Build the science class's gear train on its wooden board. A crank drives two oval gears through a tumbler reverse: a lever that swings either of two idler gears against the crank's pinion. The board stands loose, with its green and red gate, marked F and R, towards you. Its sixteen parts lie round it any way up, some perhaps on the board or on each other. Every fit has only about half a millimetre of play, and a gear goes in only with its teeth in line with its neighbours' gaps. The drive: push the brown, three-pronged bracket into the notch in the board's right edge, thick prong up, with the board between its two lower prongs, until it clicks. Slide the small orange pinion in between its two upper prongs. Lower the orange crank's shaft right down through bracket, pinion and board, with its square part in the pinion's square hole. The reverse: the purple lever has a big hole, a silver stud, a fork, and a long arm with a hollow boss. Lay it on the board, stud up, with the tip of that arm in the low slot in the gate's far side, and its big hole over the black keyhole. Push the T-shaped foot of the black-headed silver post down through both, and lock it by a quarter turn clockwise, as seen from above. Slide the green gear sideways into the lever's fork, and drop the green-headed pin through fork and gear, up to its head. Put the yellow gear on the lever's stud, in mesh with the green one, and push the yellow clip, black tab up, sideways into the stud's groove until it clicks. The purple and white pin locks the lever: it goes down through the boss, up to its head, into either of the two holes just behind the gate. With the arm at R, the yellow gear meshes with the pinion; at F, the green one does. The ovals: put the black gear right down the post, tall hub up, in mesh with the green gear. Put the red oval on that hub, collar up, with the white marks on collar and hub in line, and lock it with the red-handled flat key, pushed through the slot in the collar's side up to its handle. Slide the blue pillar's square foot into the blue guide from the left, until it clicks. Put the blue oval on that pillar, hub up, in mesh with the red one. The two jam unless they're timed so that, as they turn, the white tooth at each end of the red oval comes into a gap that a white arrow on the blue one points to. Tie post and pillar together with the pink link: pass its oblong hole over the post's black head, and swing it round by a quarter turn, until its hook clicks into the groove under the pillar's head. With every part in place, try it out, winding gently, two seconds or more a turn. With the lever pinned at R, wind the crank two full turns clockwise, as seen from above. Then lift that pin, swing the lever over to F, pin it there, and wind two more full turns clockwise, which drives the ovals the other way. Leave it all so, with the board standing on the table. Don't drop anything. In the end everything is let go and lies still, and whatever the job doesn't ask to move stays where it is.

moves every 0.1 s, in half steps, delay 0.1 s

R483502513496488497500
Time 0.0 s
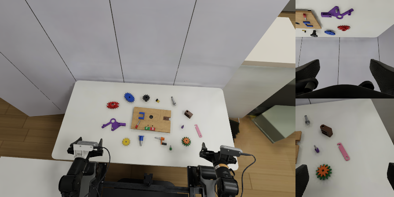C561 R583713301514558580598501482100 L429711308505549587400501506100

R465506526493476495500
R449510536491464494500
R441512538493460495500
R437514536492458497500
R435514535494456497500
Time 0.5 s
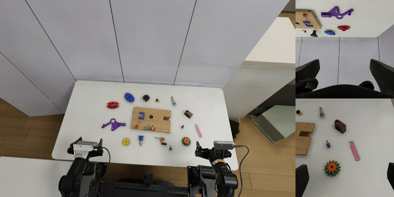C561 R575715305500562578600498502100 L429711308505549587400501506100

R435512535496456499500
R435512535498456500500
R435510535500456502500
R435508537502456502500
R434506541507458505500
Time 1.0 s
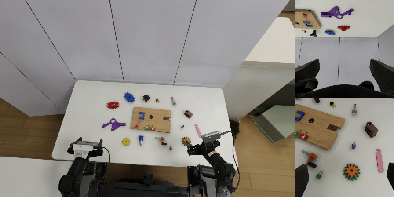C561 R562717311475565572594499533100 L429711308505549587400501506100

R436504544509460508500
R456504533507476505500
R466504533508482503500
R472506534508484503500
R474506534508484503500
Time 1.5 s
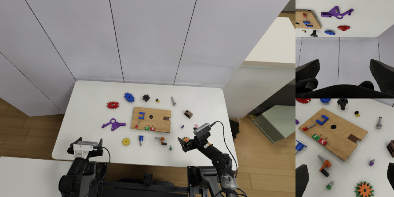C561 R551718318456561566584501554100 L429711308505549587400501506100

R479504527508488503500
R488506524508492503500
R494508523506496501500
R496510524504496501500
R498508522504498501500
